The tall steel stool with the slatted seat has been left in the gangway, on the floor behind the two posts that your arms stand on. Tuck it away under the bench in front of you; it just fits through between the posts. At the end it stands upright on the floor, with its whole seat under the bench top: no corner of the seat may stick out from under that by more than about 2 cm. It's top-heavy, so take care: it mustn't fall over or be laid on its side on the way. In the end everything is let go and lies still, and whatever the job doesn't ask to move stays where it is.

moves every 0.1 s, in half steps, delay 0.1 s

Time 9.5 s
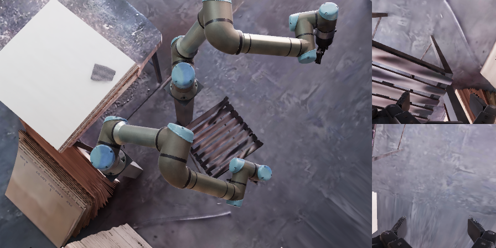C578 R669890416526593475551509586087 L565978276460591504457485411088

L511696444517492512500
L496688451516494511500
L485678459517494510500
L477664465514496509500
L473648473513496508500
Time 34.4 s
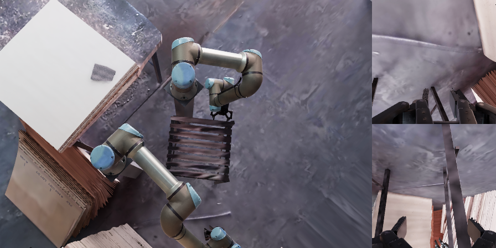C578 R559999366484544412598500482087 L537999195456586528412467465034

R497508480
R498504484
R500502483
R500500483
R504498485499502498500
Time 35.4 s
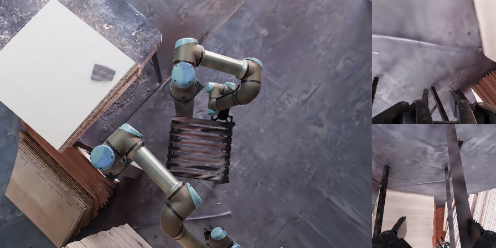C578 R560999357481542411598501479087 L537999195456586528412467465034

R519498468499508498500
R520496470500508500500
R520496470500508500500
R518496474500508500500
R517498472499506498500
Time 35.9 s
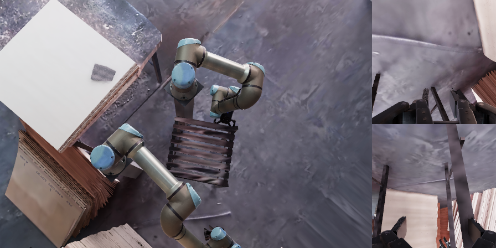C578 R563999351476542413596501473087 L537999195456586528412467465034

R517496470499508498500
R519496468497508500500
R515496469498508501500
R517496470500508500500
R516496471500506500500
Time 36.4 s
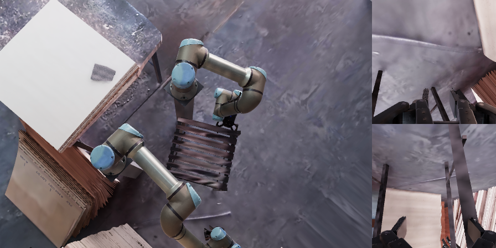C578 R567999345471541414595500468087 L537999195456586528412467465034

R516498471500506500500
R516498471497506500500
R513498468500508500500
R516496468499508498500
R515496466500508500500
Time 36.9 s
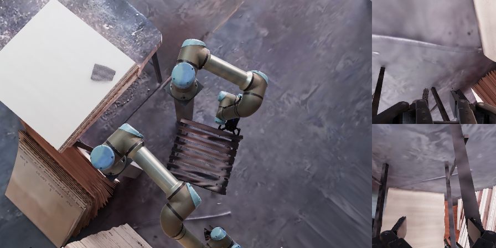C578 R569999339466541416593500463087 L537999195456586528412467465034

R514498472500508500500
R513496470500508500500
R515496469499508498500
R514496465497508500500
R514496465497508500500
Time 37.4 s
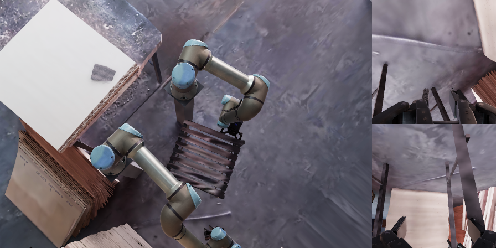C578 R572999332461541418590500457087 L537999195456586528412467465033

R512496466500508500500
R512496469500506500500
R512496469500506500500
R512496469499506498500
R509496466500508500500
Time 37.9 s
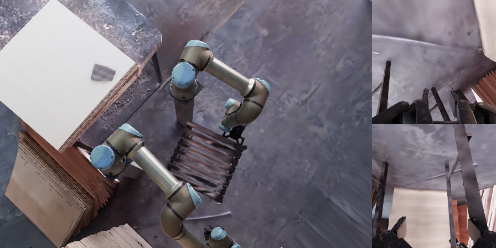C578 R574999325457541420588501453087 L537999195456586528412467465033

R511496464499508498500
R512496466498508501500
R500500500500500500500
R500500500
R493500525
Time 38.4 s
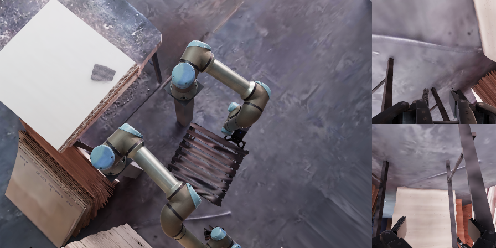C578 R574999322454541421586501449087 L537999195456586528412467465033

hold
hold
hold
L532502533
L597506610502494503500
L648510689504490505500
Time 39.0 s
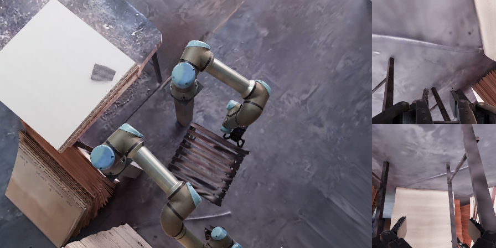C578 R574999323455541421587501450087 L541999198456585528412466465033

L630508685504490505500
L563504605
L515500531
hold
hold
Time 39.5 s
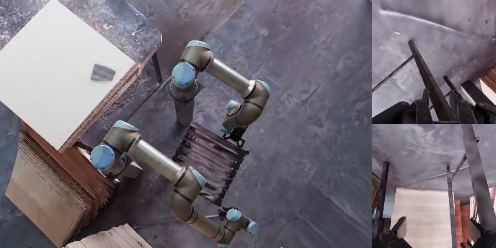C578 R574999323455541421587501450087 L559999224453584527415465461033

hold
R507496510500506500500 L499502506500500500491
R516494518499512498500 L497506510501502502491
R521490522499514498500 L496508511501502502492
R524492509497508500500 L496506508501502502494
R527494500 L493510508501500502494
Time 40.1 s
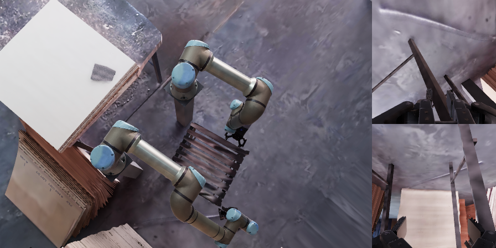C578 R576999326450541424584501445087 L559999225453583528415465461024

R533494491 L494508505501500502494
R534492489 L494510505
R533492491498500501500 L494508505
R529496486 L494508505
R527496480 L492508506
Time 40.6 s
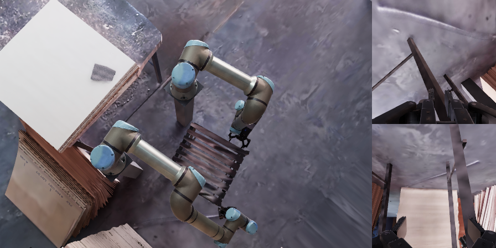C578 R583999325449540424583501445087 L557999226452583529415464461018

R525498474 L494506505
R522498476 L497504502501500502500
R521498474 L497504502
R518500477 L496506501
R507500472 L491508504
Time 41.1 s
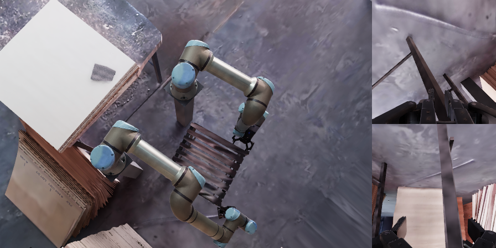C578 R589999320449540424583500445087 L556999227451582529415464461018

R496500471 L494506502
R489500468 L492506503501500502500
R489500468 L494504502
R491502474 L496504501
R481500482 L489508506
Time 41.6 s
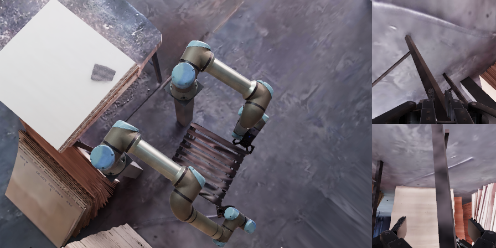C578 R588999313449540424583500445087 L555999228451582529416463461018

R473500487 L488506504501500502500
R470500490 L486506505
R478502497 L490500503
R482502503 L486502505500500503500
R483500508 L489498506
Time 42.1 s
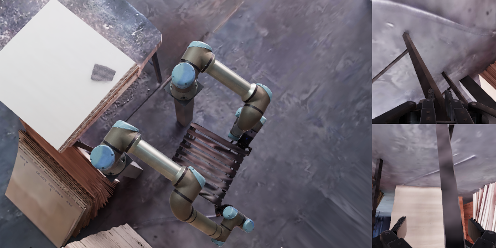C578 R584999311449540424583500445087 L552999229450581530416463461018

R484500509 L491498504
R484500509 L489500508
R487500510 L490500510
R484500512500498500500 L491500512500498500500
R482500516 L490498513
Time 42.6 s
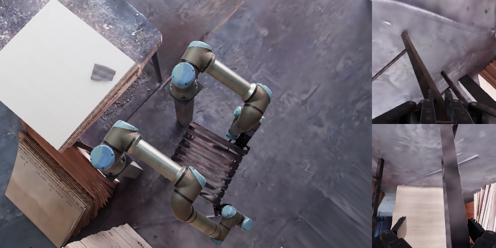C578 R581999313449539424583500445087 L550999231449581530416462461018

R476500518500496500500 L485498516501494502500
R473502520 L480500517502492503500
R470502520 L479500518502490503500
R468502521 L477500520501492502500
R467502522498498501500 L477500520501492502500
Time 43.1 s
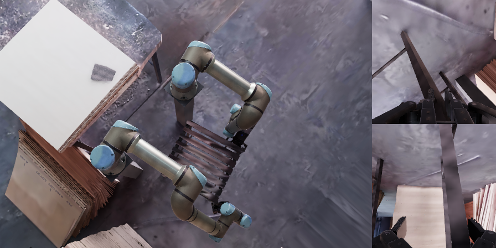C578 R576999317451540422584500446087 L547999234447580528419462457018

R468502521 L479500518501492502500
R476502515 L486500511
R476502511 L480498510
R473502510 L476498511501496502500
R465502513 L467498512
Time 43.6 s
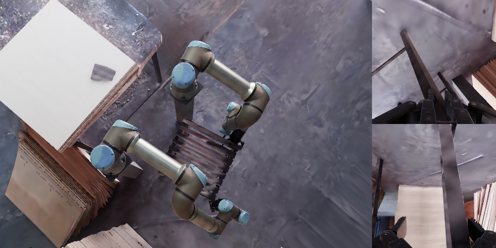C578 R571999320451539422585499447087 L542999237446580526421461453018

R467502512 L468500511501494504500
R467502512 L467500512
R466502511 L467500512501494504500
R476502508 L477500510
R476502505501502502500 L479500506
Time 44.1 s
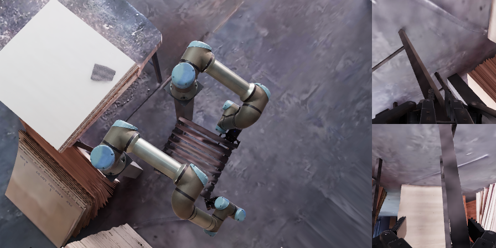C578 R564999322451539422585499447087 L535999240443578525423460450018

R478502504 L476500505
R471500504501504502500 L466498508
R471500504 L465498506501498502500
R469500505501504502500 L465498506
R474502505 L466500505
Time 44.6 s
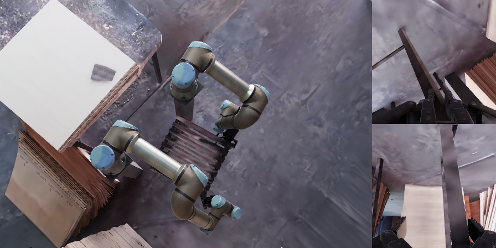C578 R560999323450539423584500446087 L529999241442578524424460449018

R481502504500504500500 L475500503
R481502502 L475500503501500502500
R478500501500504500500 L472500503
R474500499501504502500 L464500505502502503500
R474500502501506502500 L466500505
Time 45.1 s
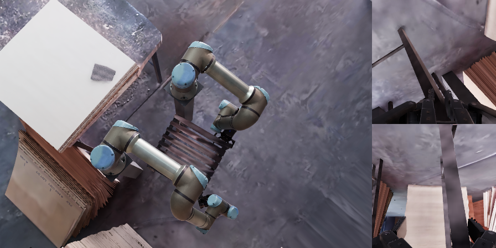C578 R555999323448539424583500444087 L523999242442577524425459449018

R476500501 L466500505
R476500501500504500500 L466500505
R482500499 L474498502
R481502502500504500500 L472498503501504502500
R480500500501504502500 L472498503
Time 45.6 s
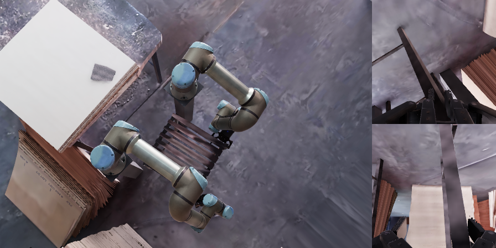C578 R551999323446539426581500441087 L517999243441577525424459449018

R476500501501506502500 L465500506501506502500
R477500500 L466500505500504500500
R477500500500506500500 L465500506500506500500
R479500498 L465500506
R482500499 L474500505
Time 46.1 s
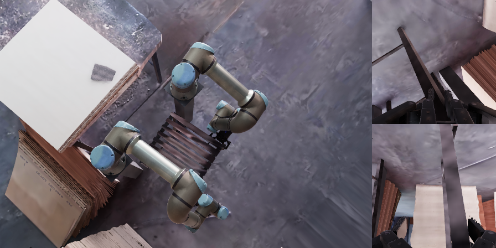C578 R547999323443540428579500438087 L510999244442577527423459452018

R500500500 L500500500
R500500500 L500500500500500500500
L530500493
L508502501
L507502500
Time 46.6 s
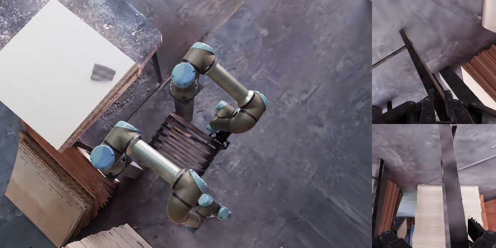C578 R546999323443539428578500438087 L511999243442577527422459452018

hold
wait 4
R500500500499502498500 L499510496
R499500498499504498500 L498522491501502502500
R500500497500506500500 L498530487
L499520488
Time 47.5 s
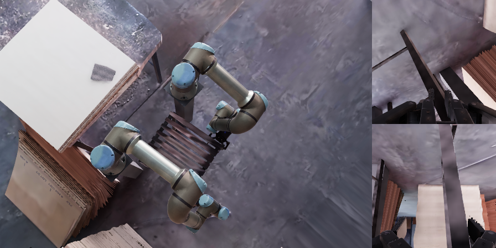C578 R545999323442539429577500436087 L512999243442577528423459452018

L495518494
R500498500499502498500 L490522497
L489532498
L493522498
R500500500500504500500 L491516502
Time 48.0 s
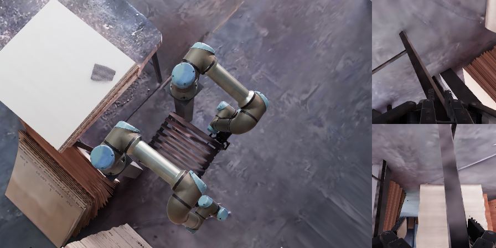C578 R546999323440539430576499435087 L510999242442576528423459452018

R498500501500506500500 L486512508
L483510510
R497500502 L486504508
R494500502 L486500505
R491500504 L488498504500502500500
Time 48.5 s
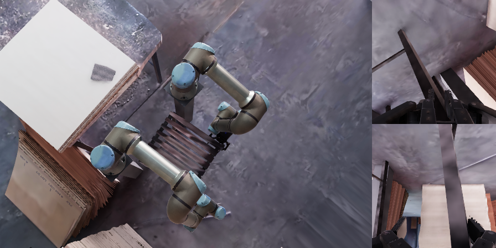C578 R545999323438539432574499433087 L507999244442576528423459452018

R487500502501502502500 L482498503
R484500502 L478498504500504500500
R483500500501504502500 L476498501
R486500501 L476496501500504500500
R484500502500504500500 L477496502
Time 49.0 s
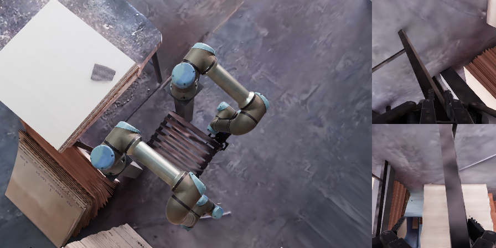C578 R543999323437539433573500432087 L503999245443577529421459454018

R486500501 L477496502500504500500
R484500502500504500500 L477498502500504500500
R486500501 L477498502
R484500502500504500500 L477496502501504502500
R484500502 L477496502
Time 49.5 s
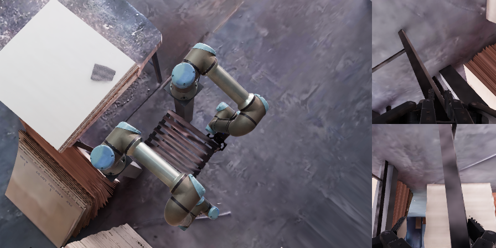C578 R540999323436539434571499430087 L499999246444577530420459456018

R482500503501504502500 L477496502500504500500
R485500504 L478496504
R485500504501504502500 L476496505500504500500
R487500502 L478498504
R484500502500504500500 L476498505501504502500
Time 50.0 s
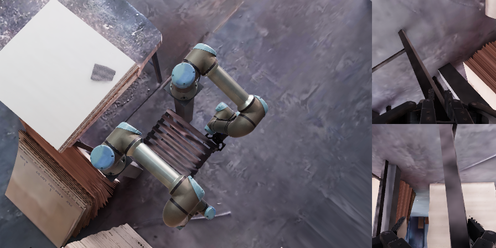C578 R537999323434539436570500428087 L494999247444577532419459458018

R484500502 L478498504
R484500505500504500500 L476496505500504500500
R484500505 L478496504
R482500506 L476496505500504500500
R484500505500502500500 L478498507
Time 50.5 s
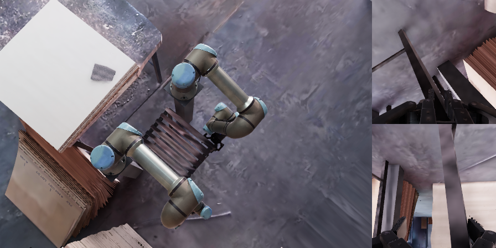C578 R534999323433539437568499427087 L489999248445577533418459460018

R483500508 L478498507
R483500508501504502500 L478496507500502500500
R483500508 L478496507500504500500
R482500509 L479496508
R483500508500502500500 L480498507
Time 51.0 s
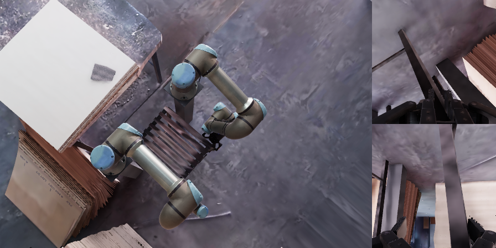C578 R531999324431539439566500425087 L484999250446577534417459462018

R482500509 L477498510
R482500509 L479498508501502502500
R481500512500502500500 L480496510
R481500512 L480496510
R480500513 L478498511
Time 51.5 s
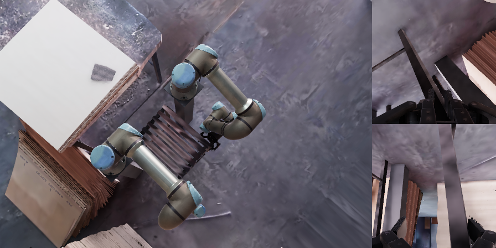C578 R528999326431539440565499424087 L480999252446577535417459463018

R482500513 L480498510500502500500
R481500514 L480498513
R481500514501502502500 L480496513
R481500514 L480496513
R500500500500500500500 L500500500
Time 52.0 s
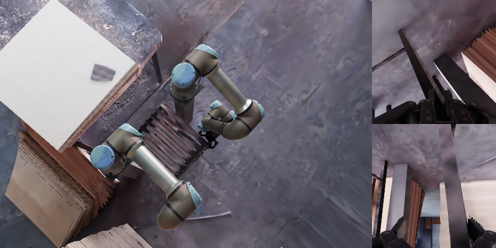C578 R524999328430539440565499424087 L476999255447577536417459463018

R500500500
L511502492
R495500504
hold
hold
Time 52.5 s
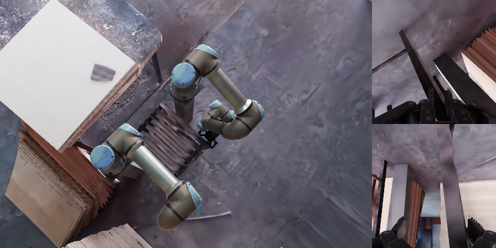C578 R524999328430539440565499424087 L476999255446577536417459463018

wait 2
R497500500501502502500 L489496496500500500514
R496500498502502503500 L480492490500500500514
R496500498 L479492488500500500513
R497500500 L488496494
R497500502 L492498503
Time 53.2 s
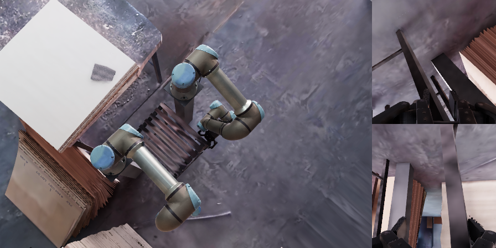C578 R523999328429539441564501423087 L474999254446576536417459463032

R492500506 L490498507
R487500510 L487498510
R484500515 L484498512
R482498516 L481498514
R482498516 L481498514500502500500
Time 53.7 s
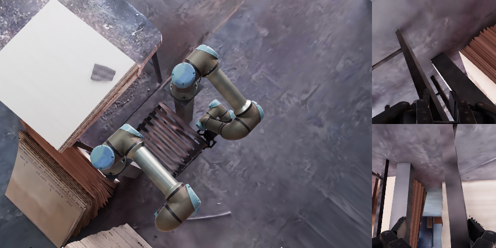C578 R521999330429539441564500424087 L471999256447577536416459463032

R482498516500502500500 L479498516
R484500515 L479498516
R482500516 L479496518
R484500515 L479496518
R482498516 L479496518
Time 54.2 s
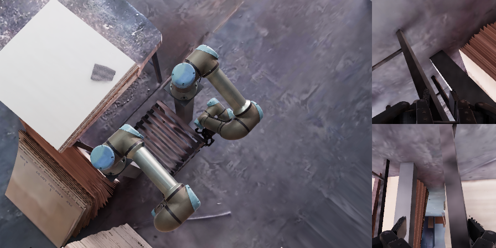C578 R517999333429539441564500423087 L467999259447577536416459464032

R483498518 L479498516
R482498516 L478498517
R482500516 L478498517501502502500
R482500516501502502500 L478498517
R503482510 L497482502503498500507
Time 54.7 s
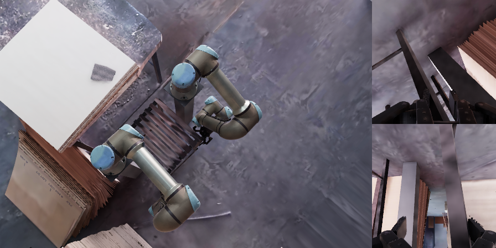C578 R514999336429539441564500423087 L464999262447577536416459465032

R522466503 L513466488503494498507
R547450503 L530450473511482492531
R552450509 L532450469518474487525
R556448515 L535448469522466483540
R555448517 L535446469522466483535
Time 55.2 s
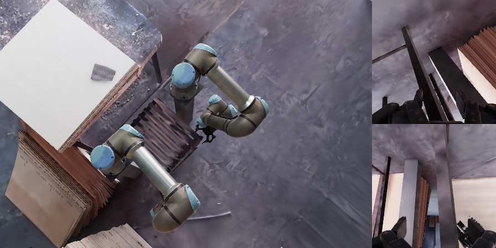C578 R520999338428539442563501422087 L467999259447576537419467452059

R556446518 L536446471522466483522
R554446519 L534448472524466485510
R536466511 L522468483514480489500
R516486505 L511484492506492495500
hold
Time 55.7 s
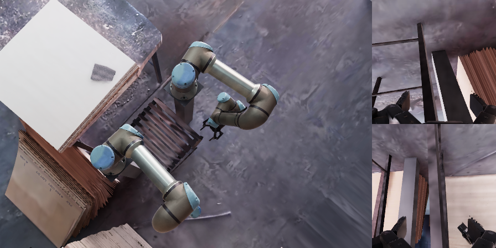C578 R531999341428539442563501422087 L473999254447576537430484431088

hold
L502498496
L502498496
hold
hold
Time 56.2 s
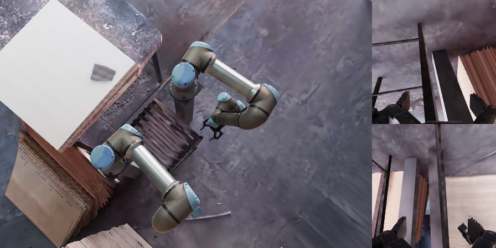C578 R531999342428539442563501422087 L473999254447576537429484431088

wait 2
L508512501
L529546509499498496500
L554596522497498492500
L575644541497496490500
L587680560497496490500
